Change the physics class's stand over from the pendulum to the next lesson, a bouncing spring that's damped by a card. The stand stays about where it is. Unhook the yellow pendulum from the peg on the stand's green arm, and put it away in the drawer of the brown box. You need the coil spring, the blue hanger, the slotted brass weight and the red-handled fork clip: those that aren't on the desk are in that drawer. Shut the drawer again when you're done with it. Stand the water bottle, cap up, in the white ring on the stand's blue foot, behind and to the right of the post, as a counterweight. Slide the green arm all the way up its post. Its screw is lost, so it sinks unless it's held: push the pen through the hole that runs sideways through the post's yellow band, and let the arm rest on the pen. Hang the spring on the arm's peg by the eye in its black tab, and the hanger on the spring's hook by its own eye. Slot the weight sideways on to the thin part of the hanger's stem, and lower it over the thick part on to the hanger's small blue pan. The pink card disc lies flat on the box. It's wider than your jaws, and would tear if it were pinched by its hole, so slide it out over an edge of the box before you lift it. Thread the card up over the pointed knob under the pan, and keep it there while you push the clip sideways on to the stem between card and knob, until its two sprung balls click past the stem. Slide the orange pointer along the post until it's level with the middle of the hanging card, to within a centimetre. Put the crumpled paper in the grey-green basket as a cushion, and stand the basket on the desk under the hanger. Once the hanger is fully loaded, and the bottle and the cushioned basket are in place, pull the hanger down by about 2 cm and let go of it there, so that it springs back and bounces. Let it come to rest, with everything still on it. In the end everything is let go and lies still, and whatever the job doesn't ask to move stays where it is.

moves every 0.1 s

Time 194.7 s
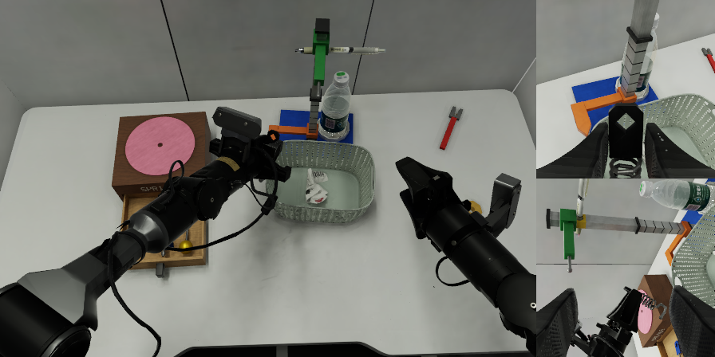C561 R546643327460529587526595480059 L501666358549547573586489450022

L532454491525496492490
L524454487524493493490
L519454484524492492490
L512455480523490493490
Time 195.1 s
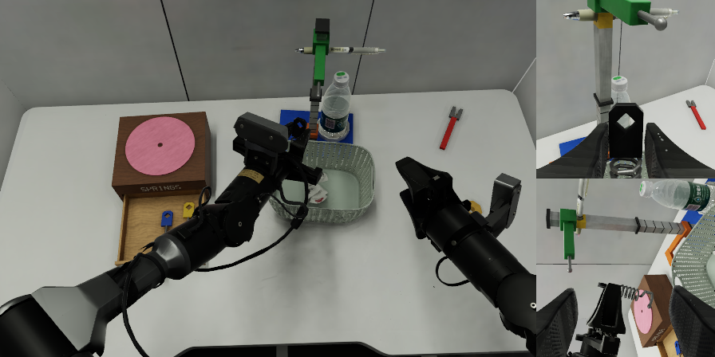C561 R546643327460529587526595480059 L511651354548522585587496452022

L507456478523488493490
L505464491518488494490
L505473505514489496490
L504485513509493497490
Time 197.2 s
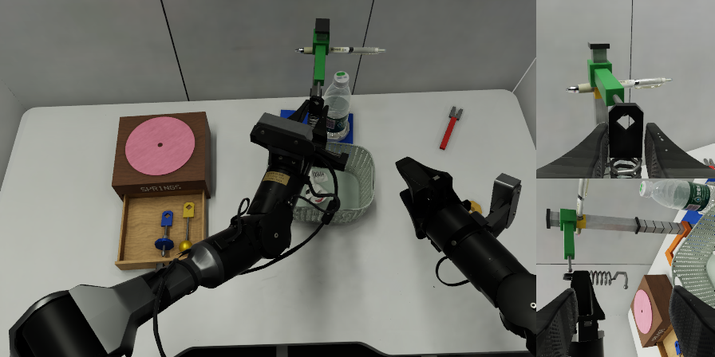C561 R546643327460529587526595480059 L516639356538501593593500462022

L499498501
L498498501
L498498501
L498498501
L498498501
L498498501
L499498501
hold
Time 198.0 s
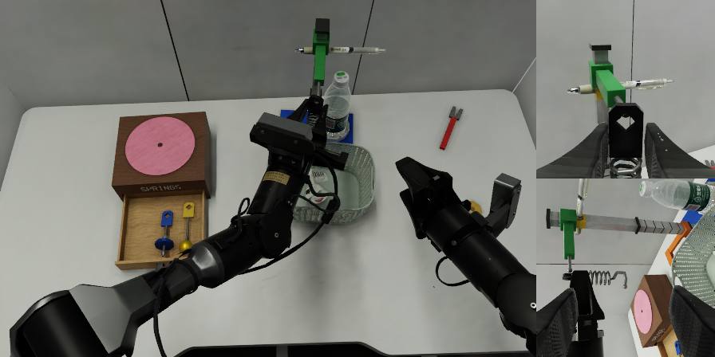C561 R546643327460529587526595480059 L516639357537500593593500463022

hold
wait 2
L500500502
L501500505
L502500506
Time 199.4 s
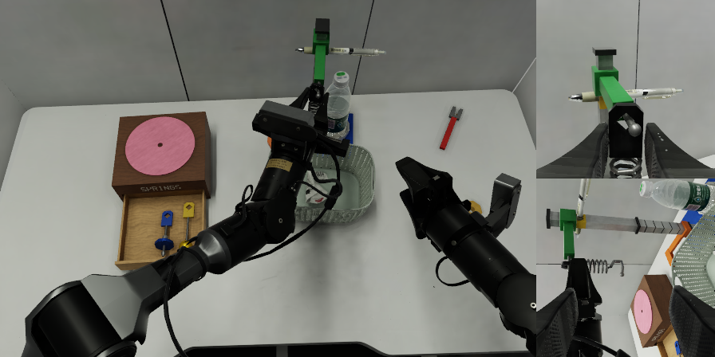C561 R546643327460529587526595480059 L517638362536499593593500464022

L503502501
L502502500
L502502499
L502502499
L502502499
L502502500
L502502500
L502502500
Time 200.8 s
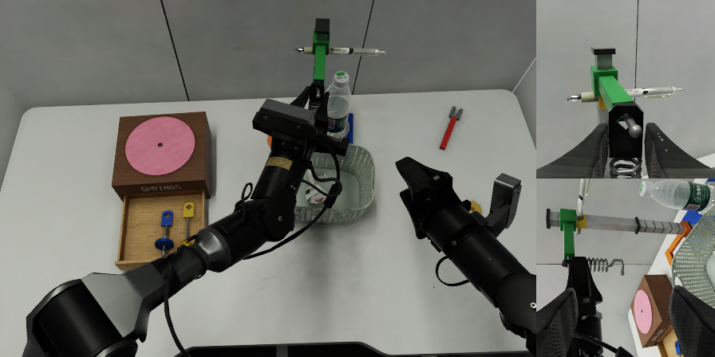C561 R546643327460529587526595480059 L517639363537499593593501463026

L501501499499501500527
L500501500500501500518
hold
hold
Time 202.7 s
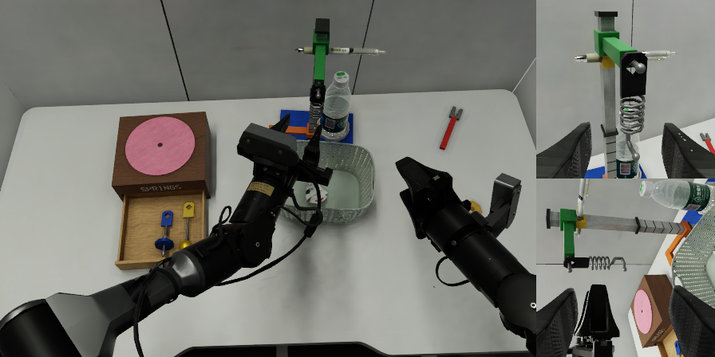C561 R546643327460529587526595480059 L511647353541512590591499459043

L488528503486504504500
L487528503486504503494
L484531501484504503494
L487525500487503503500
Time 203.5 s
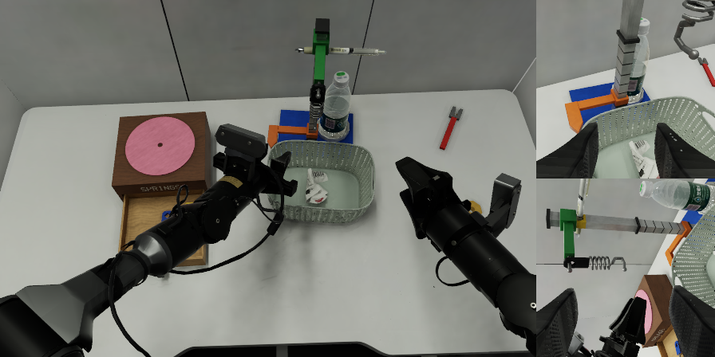C561 R546643327460529587526595480059 L500668353547547575588488453035

L484525495485502503500
L484524495484502503495
L481527495482501503495
L475532494478499505500
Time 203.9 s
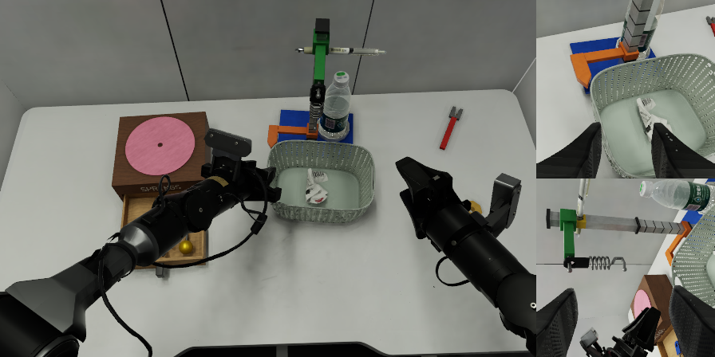C561 R546643327460529587526595480059 L494678350546563563587481455031

L471532495478498507500
L480522498485498505500
L478522498484497505500
L475523498483496506500
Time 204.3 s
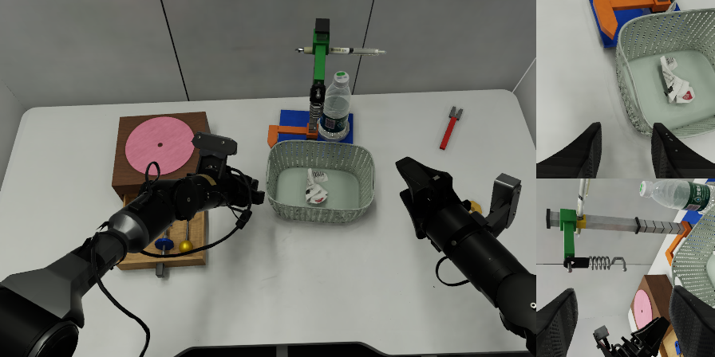C561 R546643327460529587526595480059 L486686348540577550590478461031

L468525497480494507500
L463526497479493508500
L475518499486495506500
L474516499487494506500
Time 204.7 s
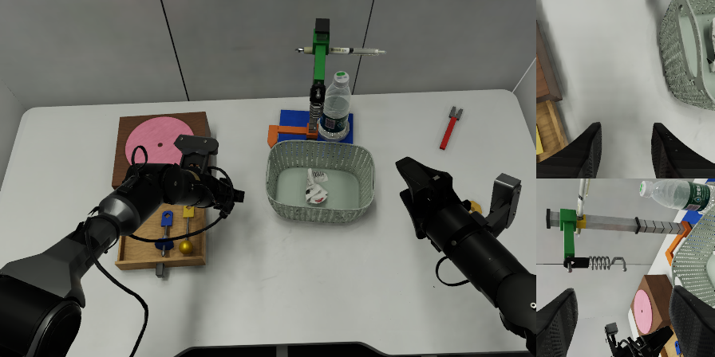C561 R546643327460529587526595480059 L475693346531588535594478472031

L469516499486493508500
L475512499488494506500
L470512498488493507500
L466512497487492508500
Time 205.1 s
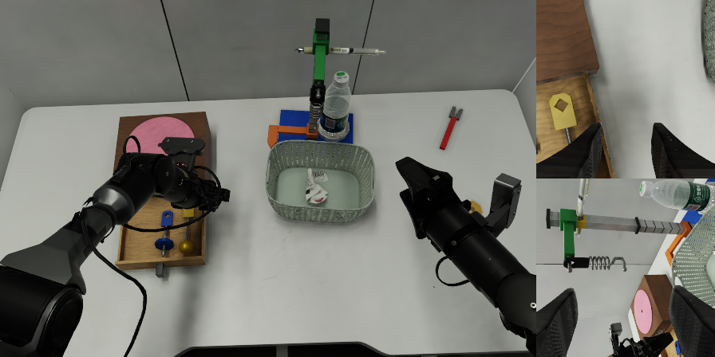C561 R546643327460529587526595480059 L465697344522595524597482482031

L473510498489493507500
L470509497489492508500
L470508496490492508500
L471507496490492507500
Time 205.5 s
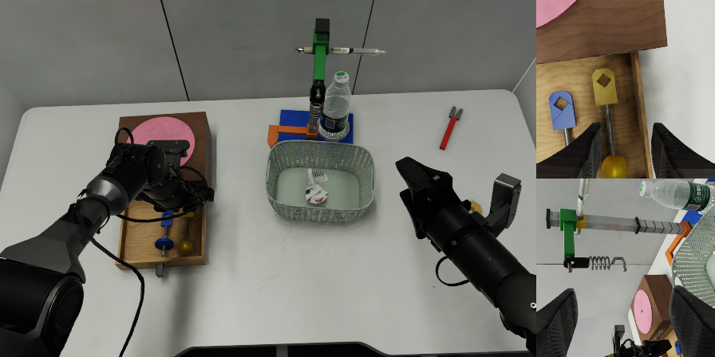C561 R546643327460529587526595480059 L456699342512598514599489492031

L474506497491493506500
L478505498493494506500
L482504498494495505500
L485503498495496504500
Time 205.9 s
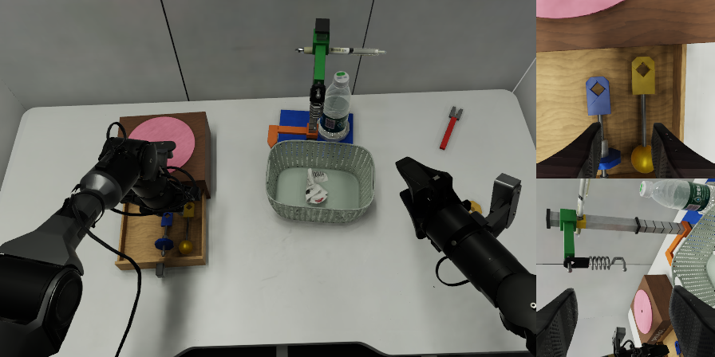C561 R546643327460529587526595480059 L449700341505600507600495499031

L488503499496497503500
L491502500497497502500
L491502500497497502500
L491502500497497502500
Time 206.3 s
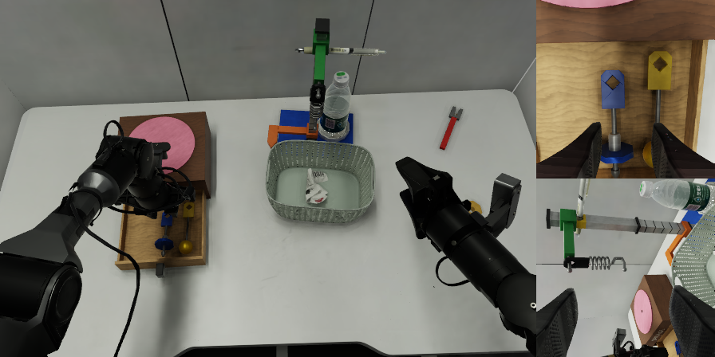C561 R546643327460529587526595480059 L446701340502600504600498503031

L491502500497497503500
L492502500497498502500
L495502501
L497502501
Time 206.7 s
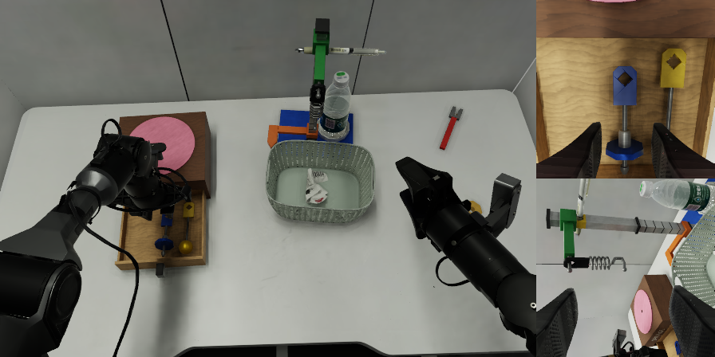C561 R546643327460529587526595480059 L443701340500600502600500505031

L499502502
L499501502
L500501502
L500501502
L500501502
L499501502
L499501502
L500501502
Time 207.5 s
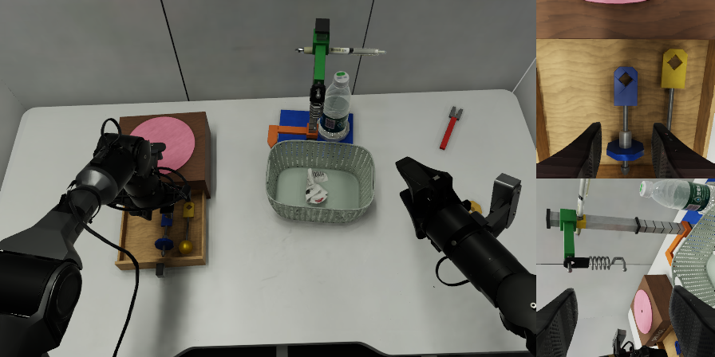C561 R546643327460529587526595480059 L443701340500600501600500505031

L500501502
hold
hold
hold
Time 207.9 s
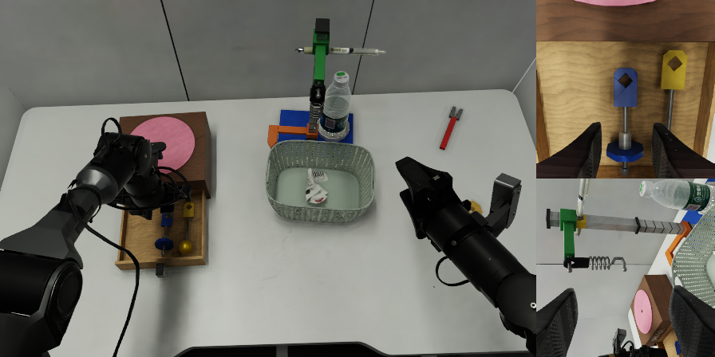C561 R546643327460529587526595480059 L443701340500600501600500505031

hold
hold
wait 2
L500512503
L499524507
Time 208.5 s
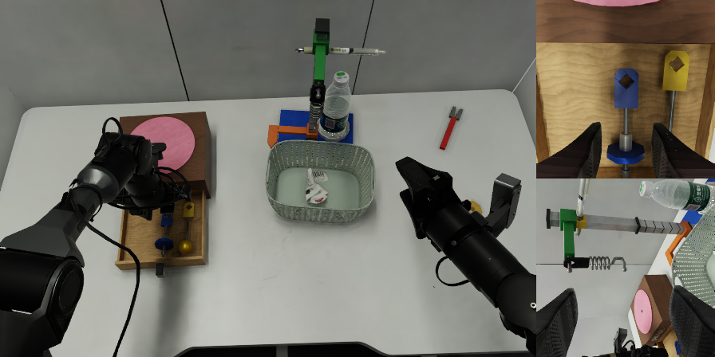C561 R546643327460529587526595480059 L443703340500600500600500505031

L499531509
L500533510
L501526507
L501521504
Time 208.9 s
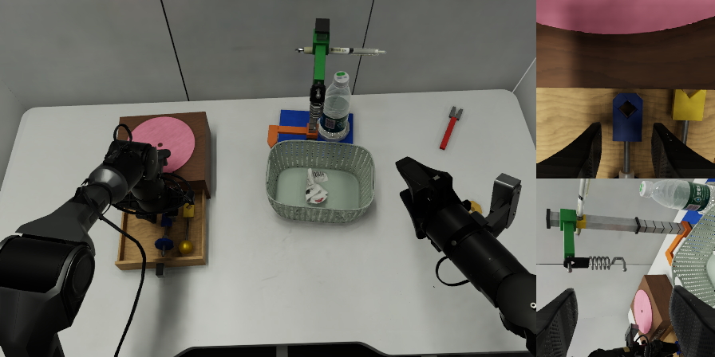C561 R546643327460529587526595480059 L443712343500600500600500506031

L501516501
L500513500
L500509499
L500506499
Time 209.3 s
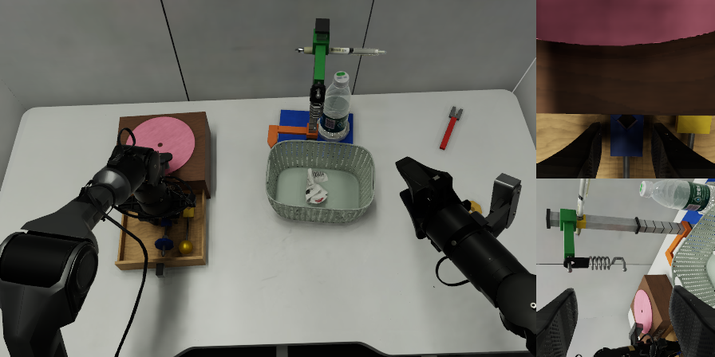C561 R546643327460529587526595480059 L443715343500600500600500506031

L500504499
L500503499
L500502499500500500492
L500501500500500500492
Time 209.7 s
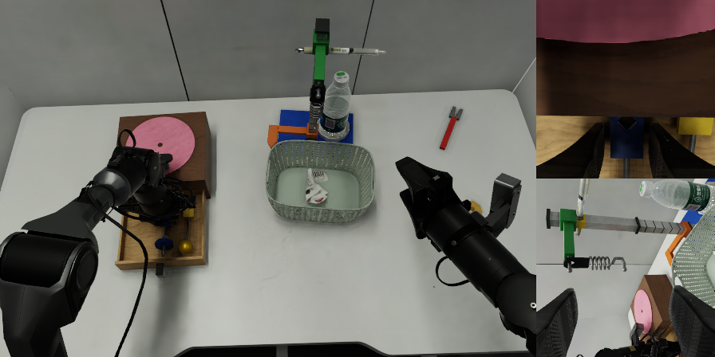C561 R546643327460529587526595480059 L443716343500600500600500505025

L500501500500500500485
L500501500500500500486
L500501500500500500487
L500501500500500500492
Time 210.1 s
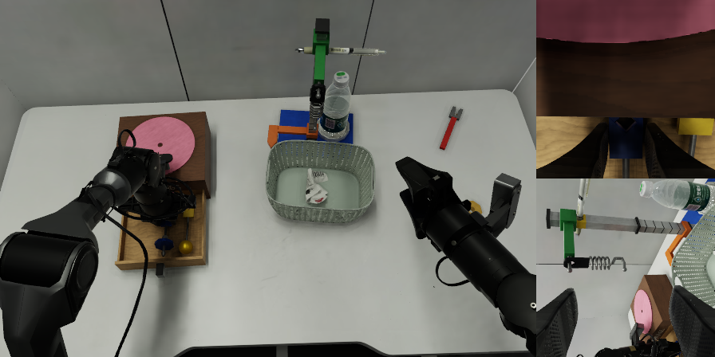C561 R546643327460529587526595480059 L443716343500600500600500505022

L500501500500500500492
L500487499500500500492
L500474497
L500458493
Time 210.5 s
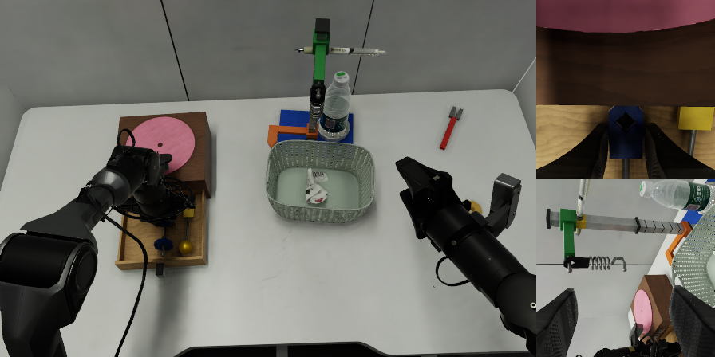C561 R546643327460529587526595480059 L443714342500600499600501505022

L500443491
L500447492
L500457493
L501473496
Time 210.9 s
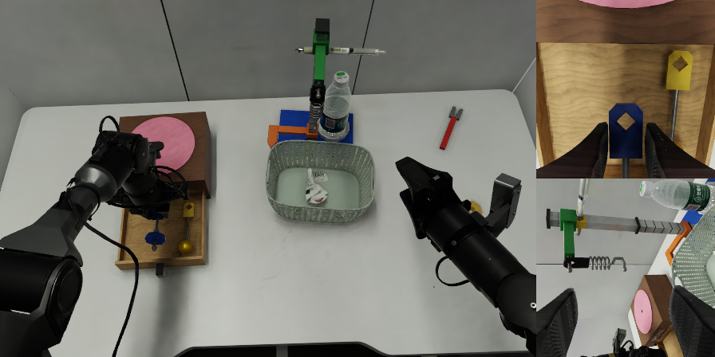C561 R546643327460529587526595480059 L442700340500600500600500506022

L501483498
L502488500
L502489500
L502489501
L502489501
L502489501
L502489500
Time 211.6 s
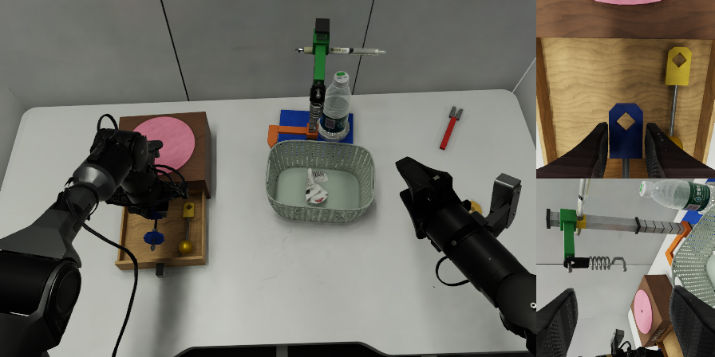C561 R546643327460529587526595480059 L442699340499600499600501506022

L502490500
L502491500
L502493501
L502493501
L502493500
L502493500
L502493500
L502494500
L502494500
L502493500
L502493500
L502494500
L511493504505503498490
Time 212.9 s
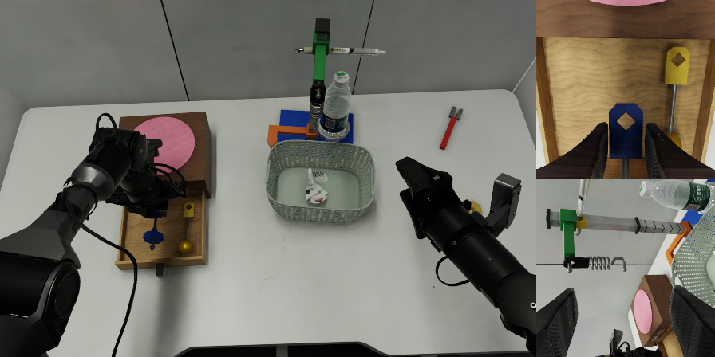C561 R546643327460529587526595480059 L442698340500600500600500505022

L520492507509505497490
L533490510514508495490
L542490513517510493490
L532492509513508494490
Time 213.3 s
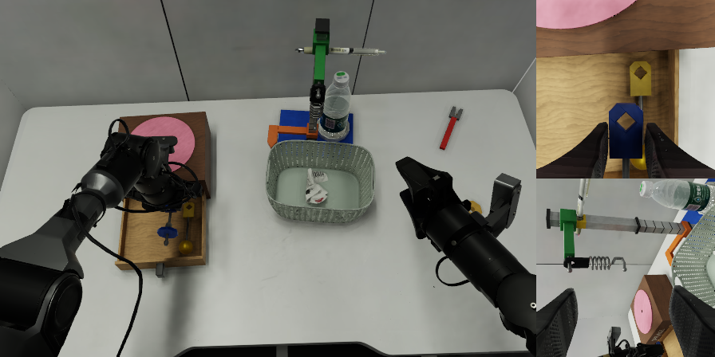C561 R546643327460529587526595480059 L451697343504599512600496497022

L533490508514507493490
L537487508516508492490
L531488507513506493490
L534485506514507492490
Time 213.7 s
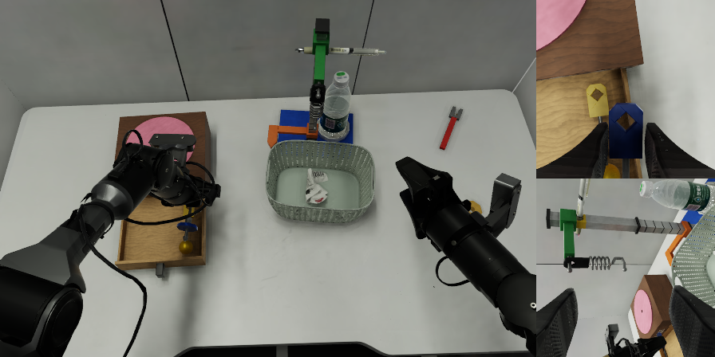C561 R546643327460529587526595480059 L461695345512596525599491489022

L537483505516508492490
L531485504514506493490
L534482504515506492490
L537479503516507491490
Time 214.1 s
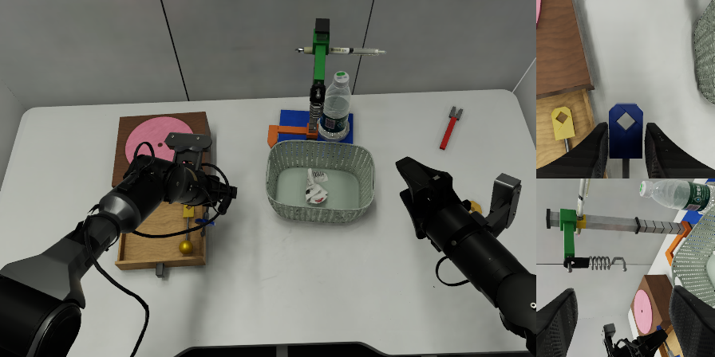C561 R546643327460529587526595480059 L470691347520590538597487480022

L531482502514506492490
L533479502515506491490
L536476502517506491490
L530479502514505492490
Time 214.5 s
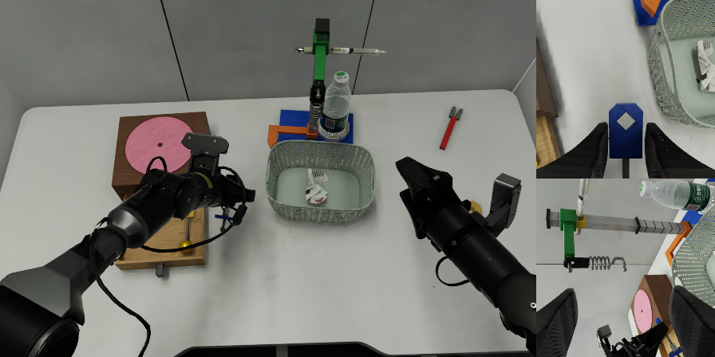C561 R546643327460529587526595480059 L481687347530582549594484470022

L534475501515506490490
L537472501517507488490
L543468500521507487490
L544465500523506488490
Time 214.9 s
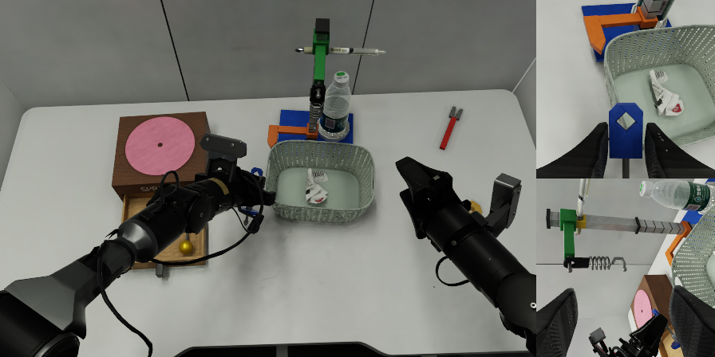C561 R546643327460529587526595480059 L493681348542569559589480460022

L541463499523504488490
L539462499523503488490
L534463500524500489490
L530464501525497491490
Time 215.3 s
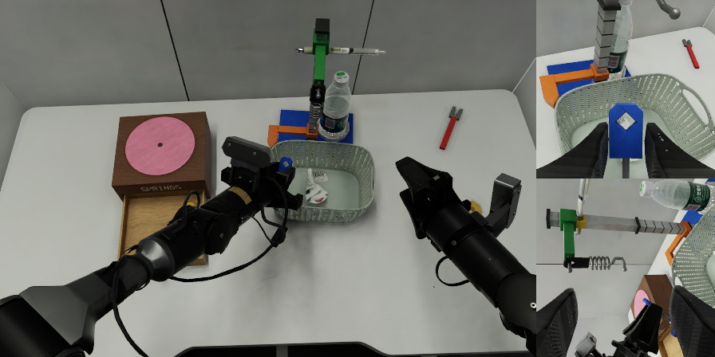C561 R546643327460529587526595480059 L506670348552547572585482451022

L523469502524494493490
L519474501524493494490
L512478500523491496490
L508479499522490497490
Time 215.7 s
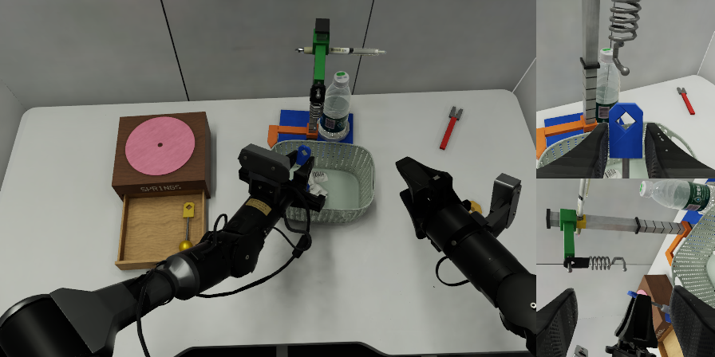C561 R546643327460529587526595480059 L513662348549524584587490452022

L503482500520489499490
L500485501518488499490
L500490506514490500490
L501493510510492500490
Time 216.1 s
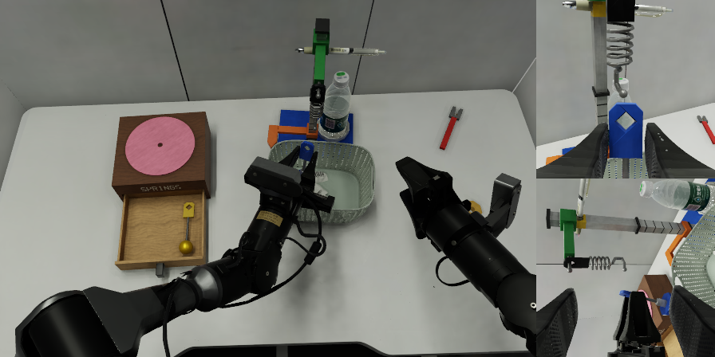C561 R546643327460529587526595480059 L513660349539509592592499461022

L503493512507494499490
L503492509506496499490
L504493508504498499490
L504494507503499498490
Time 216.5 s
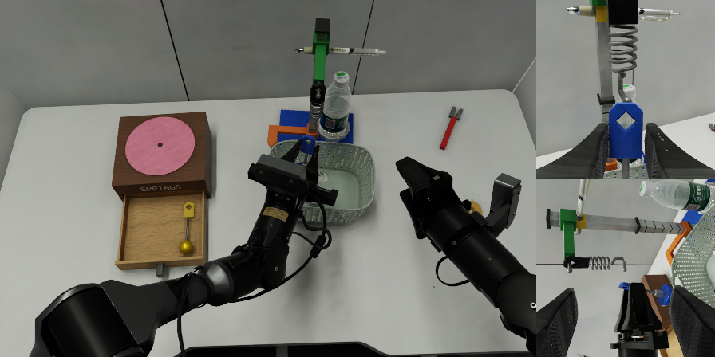C561 R546643327460529587526595480059 L514660352536506593593501464022

L504495508503499498490
L503496509
L502495509
L501493506
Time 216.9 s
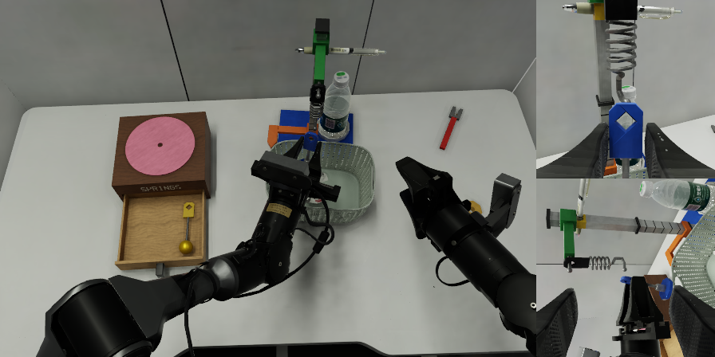C561 R546643327460529587526595480059 L515661354536505593593501464022

L501493504
L501493502
L501494502
L501494502
L500494502
L500494502
L500494502
L501494501
L501494501
L500494501
L500495501
L500495501
L500495501
L500495501
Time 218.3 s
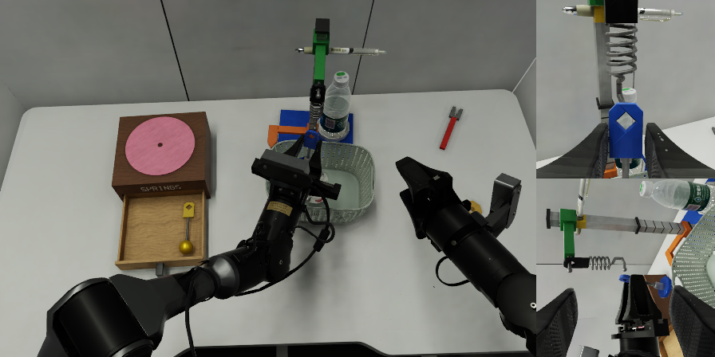C561 R546643327460529587526595480059 L515660355536505593593501464022

L500495501
L500495501
L500496501
hold
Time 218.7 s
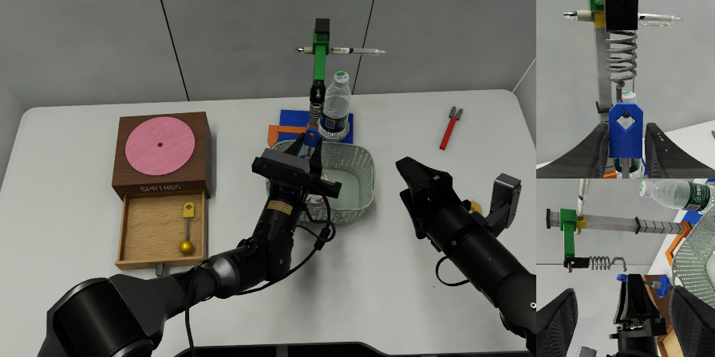C561 R546643327460529587526595480059 L516659355536503593593501464022

hold
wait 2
L501500502
L502501504
L502502506
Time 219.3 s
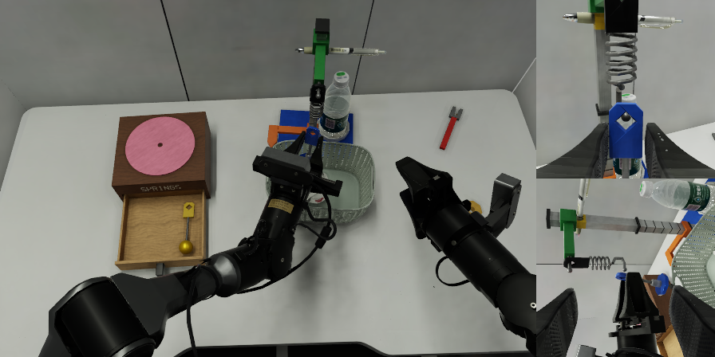C561 R546643327460529587526595480059 L516659356535503594594501465022

L502502506
L503502505
L503502504
L503503504
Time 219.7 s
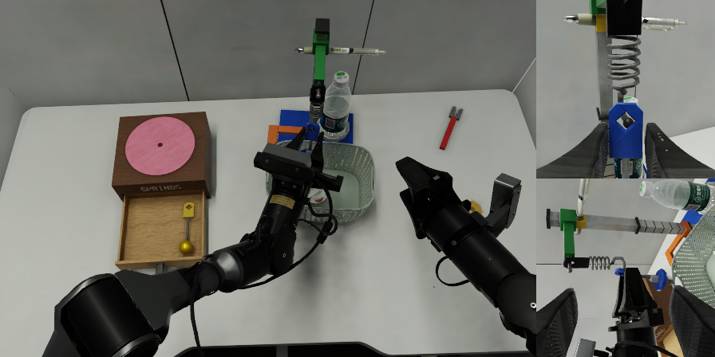C561 R546643327460529587526595480059 L516659358535502594594500465022

L503504504
L503505505
L503505506
L503505506
